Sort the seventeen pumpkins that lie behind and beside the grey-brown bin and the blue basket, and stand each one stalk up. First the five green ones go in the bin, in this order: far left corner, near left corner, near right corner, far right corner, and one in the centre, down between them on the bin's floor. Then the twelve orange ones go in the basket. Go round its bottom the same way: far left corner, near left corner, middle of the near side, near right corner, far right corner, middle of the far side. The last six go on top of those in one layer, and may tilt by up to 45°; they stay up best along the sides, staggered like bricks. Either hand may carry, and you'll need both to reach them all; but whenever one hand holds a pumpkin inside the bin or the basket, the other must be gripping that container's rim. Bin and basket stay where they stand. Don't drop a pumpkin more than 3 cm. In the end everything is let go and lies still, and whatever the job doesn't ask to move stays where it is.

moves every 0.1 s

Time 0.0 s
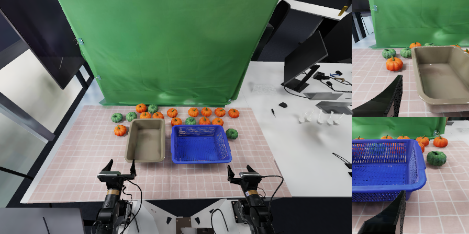C551 R588684317500530595600503499100 L440669318496515599600503503100

R500498503497500499500 L500500501498499499500
R501496506495500498500 L500500503495499498500
R503490516491501496500 L500499507490498495500
R506483526489501494500 L499497510487497493500
R509481536488501493500 L499497513485497492500
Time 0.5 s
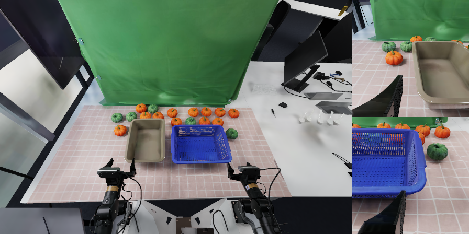C551 R589683322502545589600499499100 L440669320495526596600499505100

R510483542487500493500 L499498514485497491500
R509486539489499494500 L500499513486497492500
R511489540490497495500 L499499514487497492500
R512492541490495497500 L498499515487498491500
R512493544490494498500 L498499516487497491500
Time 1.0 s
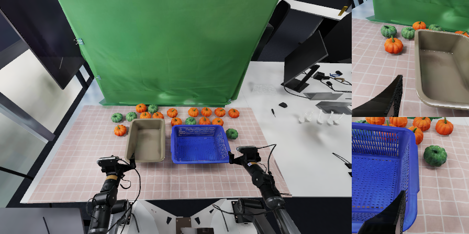C551 R592679336504559581600491501100 L439669325495543590599491510100

R508496532493494499500 L499499511491499493500
R509499531494493499500 L498500512491500493495
R512503533493492500500 L496502514490501492495
R514501540493491500500 L496501517489502490490
R510501529495493501500 L499499513493502492492
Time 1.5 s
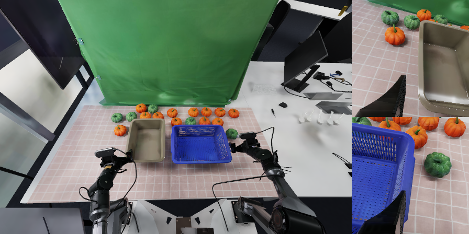C551 R597679352495568573599492514100 L436669330498557582597482515090

R511505528496493501500 L498500514493503491490
R513508532496491502500 L494502515492503490490
R515511538496489503500 L492502517490504489490
R510508527497492502500 L496500513494504492490
R508513525498492503500 L494501513494504491490
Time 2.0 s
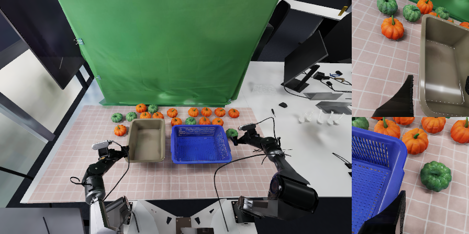C551 R601683364486572568597495525100 L433670335507566575595472515071

R507518528498490503500 L491503514493505489490
R509522533498488504500 L489504516493506487490
R507524530499489504500 L486506519492508484490
R504526526499490504500 L484507521492509482490
R502517516500494503500 L483509522492510480490
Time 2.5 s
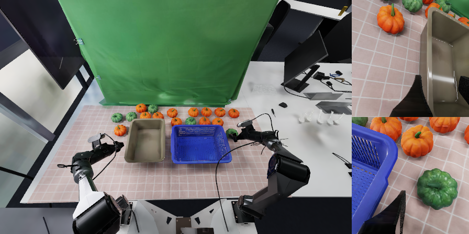C551 R603693375474573563592500538100 L426674342526572565589456513052

R501508508501497502500 L485512522493510478490
R501501503 L496513522495510481492
R501499502 L504513521497509484500
L509512518498507487500
L510508514499506490500
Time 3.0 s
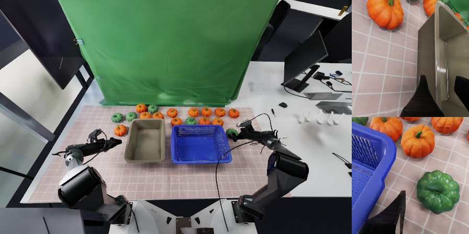C551 R603694376472573563592501540100 L423680350547568556578438509042

L510505511499505493500
L510504510500504495500
L511504509500503495500
L510504508500503496500
L509504508500503496500
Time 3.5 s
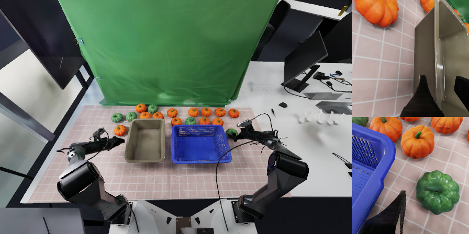C551 R604694377472572563592501540100 L426683352553567553575435507042

L508504508501502497500
L508504509501502497500
L506503508501501497500
L503502506
L501501504
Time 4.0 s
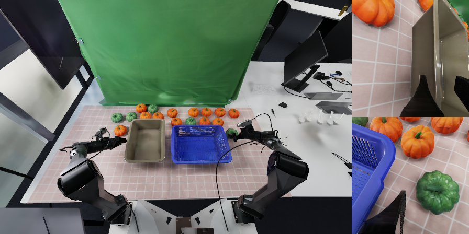C551 R604694377472572563592501540100 L428684354555565552574433506042

L501500504
L501500504
L501500504
L501500504
L501500504
L501500503
L501500502
hold
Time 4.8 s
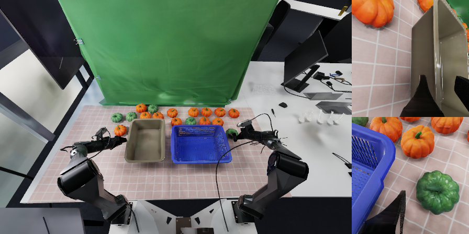C551 R604694377472572563592501540100 L428684355556564552573432506042

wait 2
R501505506 L503503503
R501509511499499501500 L507506506
R500519512 L511511510500501500500
R497527511499499501500 L514514512
R495528508 L514514511
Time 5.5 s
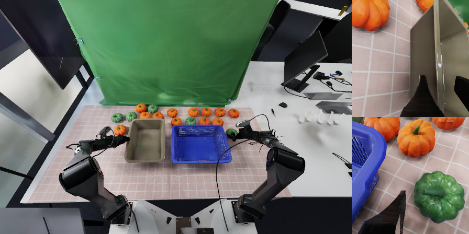C551 R604701380469573561591504541100 L431687359556564552573432504042

R496525507 L513513509
R498519505 L510511506
R498516502 L507509503
R498511500499500499495 L504506501499500500495
R498507499499500499495 L503504499499500500495
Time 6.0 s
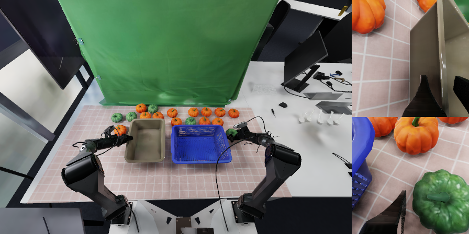C551 R603707382469572562591504541098 L434690362556564552573432504040

R498504498499500499490 L502503498499500500490
R498503498499500499490 L501503497499500500490
R498503498499500499490 L501502497499500500490
R498503498499500499490 L501502497499500499490
R498503498499500499490 L501502497499500499490
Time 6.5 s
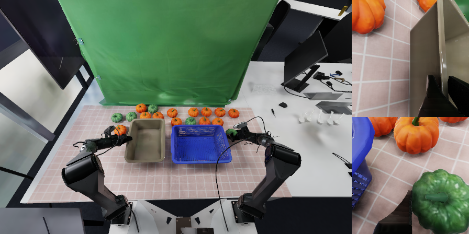C551 R603707382469572562591504541081 L434690362556564552574433504020

R498503499499500499490 L501502497499500499490
R498503499499500499490 L501502497499500500491
R499503499499500499490 L501502497499500500493
R499503498499500499495 L501502497499500500494
R498503498499500499495 L501503497499500500495
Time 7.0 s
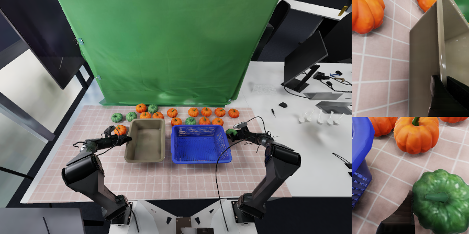C551 R603707382469572562591504541078 L435690362556564552573432504011

R499503499499500499495 L500502497499500500495
R499496498500500499505 L500502497499500500505
R500488497500499499500 L501503497
R499474497501498499500 L501502497
R498461497502496499500 L500501497
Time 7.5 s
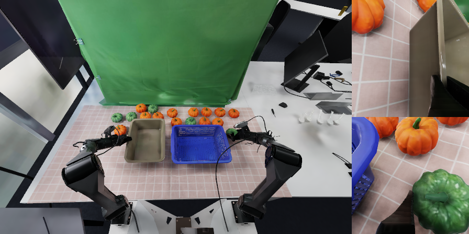C551 R603703382469572562591504542078 L435690362556564552573432504011

R498466498502496500500 L500501497
R494465500502496500500 L501501497
R489462501502496500500 L500501497
R485456503503496500500 L500501497
R486467502502496500500 L500501497
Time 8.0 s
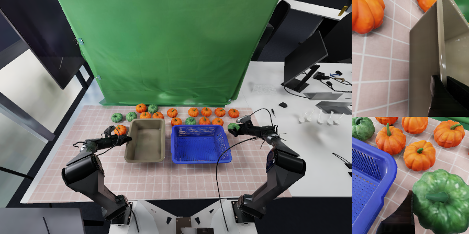C551 R601689383466570563589502546078 L435690362556564552573432504011

R478473503501495500500 L501501497
R470476504501495500500 L501501497
R464473505501494500500 L500501497
R472478504501495500500 L500501497
R470483504501495501500 L501501497
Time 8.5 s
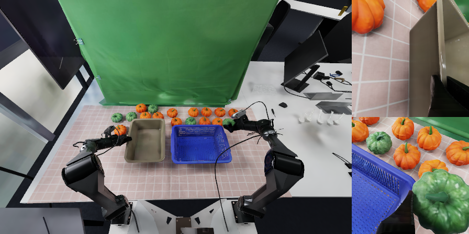C551 R590681385461569561586503552078 L435690362556564552573432504011

R466486504500495501500 L501501497
R459486505500494501500 L500501497
R467488504501496500500 L500501497
R467490504501496500500 L500501497
R465490505501496500500 L501501497
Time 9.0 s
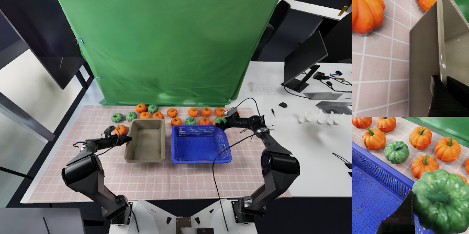C551 R575678386454568557581506558078 L435690362556564552573432504011

R460490507501496500500 L501501497
R470492506 L500501497
R470495506500498499500 L500501497
R468497507500498499500 L501501497
R462497508500498499500 L501501497
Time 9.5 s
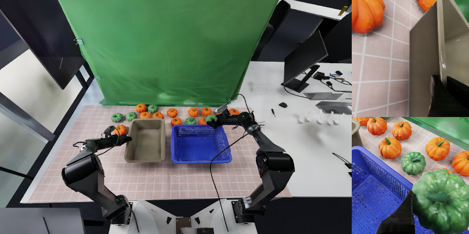C551 R560676388450568553577507563078 L435690362556564552573432504011

R470497507 L501501497
R470497507501499499500 L500501497
R467497508501499499500 L501501497
R461497508501499499500 L501501497
R470497507 L501501497
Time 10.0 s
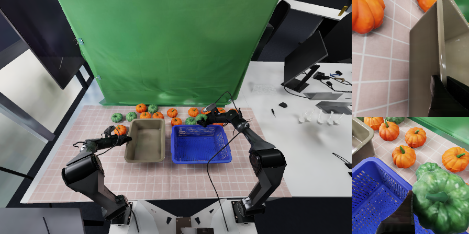C551 R544676389448569550575509566078 L435690362556564552573432504011

R470497506501499500500 L500501497
R467497507 L501501497
R461496508501499500500 L501501497
R470496507 L501501497
R469496506 L500501497
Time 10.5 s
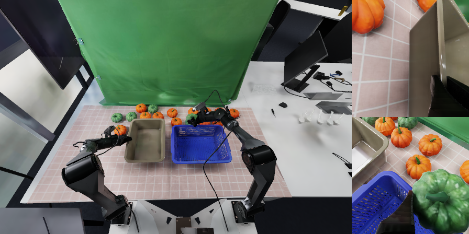C551 R530676390446570547572510568078 L435690362556564552573432504011

R466497506502500499500 L500501497
R460497507 L501501498
R469497505 L501501498
R469497505503500500500 L501501498
R465496506503500501500 L500501498
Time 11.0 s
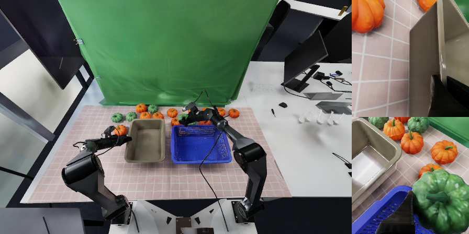C551 R517677390446571546571510569078 L435690362556564552573432504011

R459496507504500501500 L500501498
R469496505503501500500 L500501498
R468497504504501500500 L501501498
R465497504504501501500 L501501498
R459497504504501501500 L500501498
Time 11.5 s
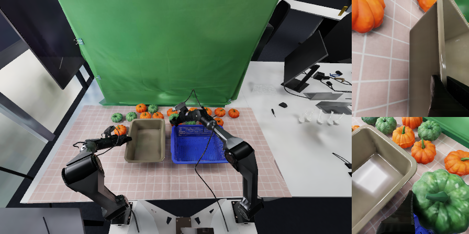C551 R501678391445570546571510570078 L435690362556564552573432504011

R468496503504501501500 L500501498
R467497502504501501500 L500501498
R464498501504501502500 L501501498
R458498501505501502500 L501501498
R468497500504501502500 L501501498
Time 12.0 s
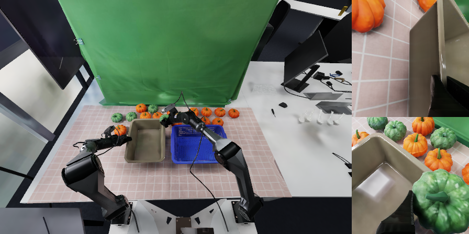C551 R486680390445569547571509570078 L435690361556564552573432505011

R468497498505500502500
R468498498505500502500
R469497499505501503500
R472497498505501503500
R478495499504501502500
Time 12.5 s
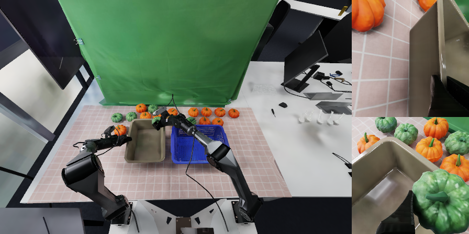C551 R474683388444567548570508571078 L435690361556564552573432505011

R481493500505500503500
R485493500504500503500
R487494500504500502500
R487494500504501502500
R488493500504501502500
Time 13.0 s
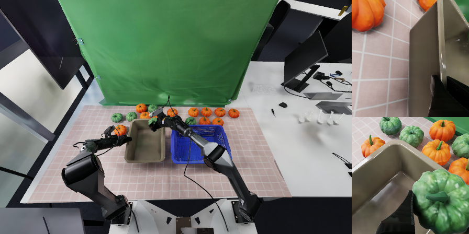C551 R469684387443566549570508571078 L435690361556564552573432505011

R488493500504501502500
R488492500504500502500
R490492500504500502500
R494492501504500502500
R496492501503500502500
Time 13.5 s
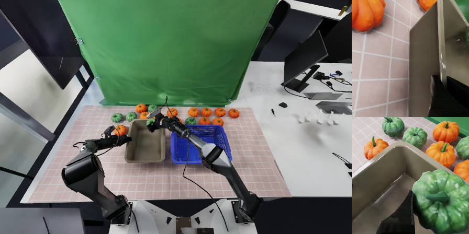C551 R467685386443565549570508571078 L435690361556564552573432505011

R497492502503500502500
R497492502503500502500
R497492502503500502500
R497492502503501502500
R497492502503501502500
R497492502503500502500
R497492502503500501500
R497492502504500501500
R497492502503500502500
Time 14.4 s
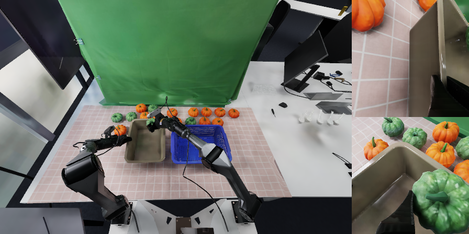C551 R467685386443565549570508571078 L435690361556564552573432505011

R497492502503500501500
R497492502503500501500
R490494500504500502500
R484497498504500503500
R473503495505501504500
R463506492506501506500
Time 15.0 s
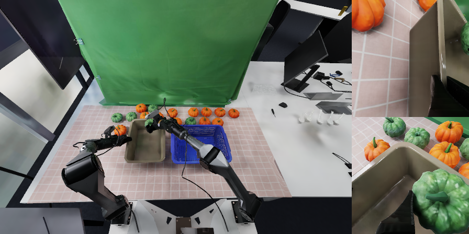C551 R462688385442564551571508570078 L435690361556564552573432505011

R469502493506500505500
R468503493507500506500
R466505494508500507500
R473501497507501507500
R480508498506501505500
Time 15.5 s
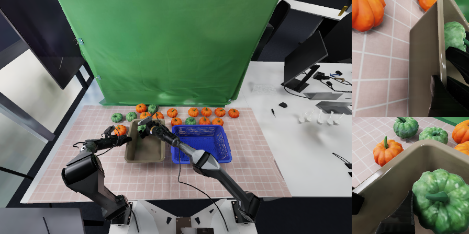C551 R451694382440559553570508570078 L435690361556564552573432505011

R484514499505501504500
R488515501505501504500
R491515501504500503500
R493509500504499503500
R494504500503499502500
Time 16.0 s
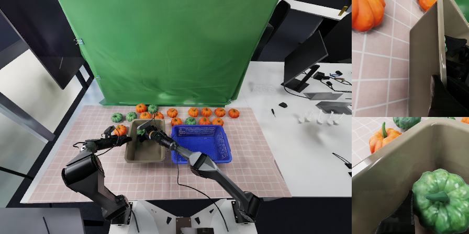C551 R448705381440558555571508570078 L435690361556564552573432505011

R495498500503499502514
R495494500503499502511
R495494500503499502505
R495493500503500502500
R495492500503500502500
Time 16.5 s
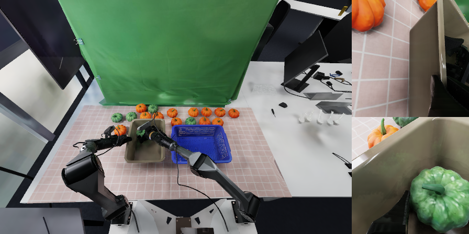C551 R448706381440558555571508570089 L435690361556564552573432505011

R495491500503499503500
R495483500503500502500
R496475499503500502500
R502461499501502501500
R510451500499504499500
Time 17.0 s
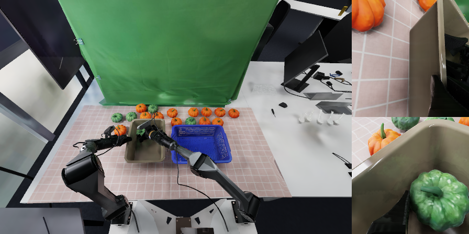C551 R449702381441559555573508568089 L435690361556564552573432505011

R525444504497508497507
R539442509495510496507
R546455514494511495506
R549470518494510494500
R548481517494510494500
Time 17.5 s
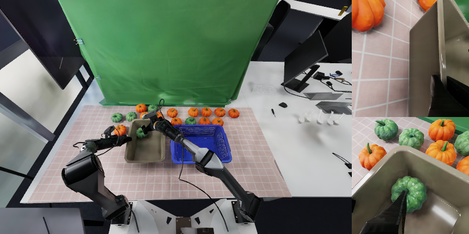C551 R464686385453568556581508558097 L435690361556564552573432505011

R532488510496506496500
R530490509495506497500
R533490510495507497500
R541491512494508496500
R531489510496506498500
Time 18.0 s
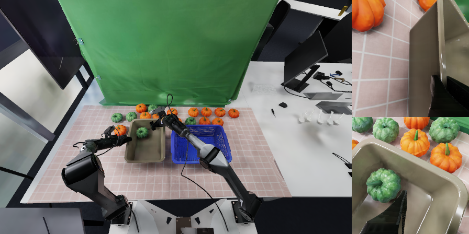C551 R476685389462575554586507551097 L435690361556564552573432505011

R532491511496506498500
R534495510495507498500
R540497511494508497500
R531495509496506498500
R532496509496506498500
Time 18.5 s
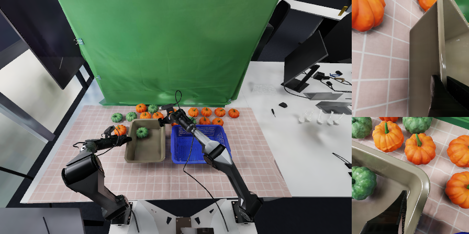C551 R491686393472582550591506541097 L435690361556564552573432505011

R534498509495506498500
R540499511494507497500
R530497509496505498500
R531498509497505498500
R533499509497505498500
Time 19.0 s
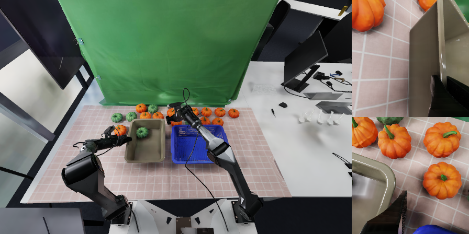C551 R503688396478586546594506533097 L435690361556564552573432505011

R540501511496506497500
R531498508497505498500
R530499508497505498500
R528501506497505498500
R528502507497505498500
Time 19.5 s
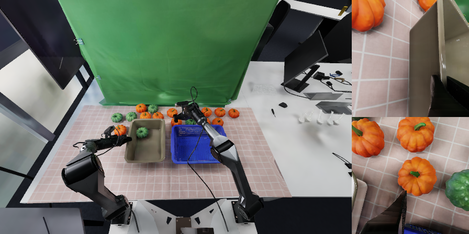C551 R518691400485590541597504525097 L435690361556564552573432505011

R526503506497504498500
R521501505498503499500
R516503504498503499500
R513504503498502499500
R511504503
